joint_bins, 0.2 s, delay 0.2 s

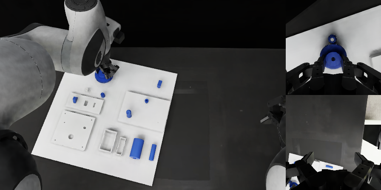R joints 1 -42 -1 -153 -1 113 46, 336 -252 316, 3 0 -100, -100 0 -3, 85. L joints -8 36 -3 -104 3 140 -25, 637 126 54, 0 0 -100, -55 -84 0, 31. Camera 236 -2 822, 38 -1 -93, -1 -100 0

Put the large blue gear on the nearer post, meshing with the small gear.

128 128 128 128 128 128 128 255 128 129 128 128 128 128 128 0
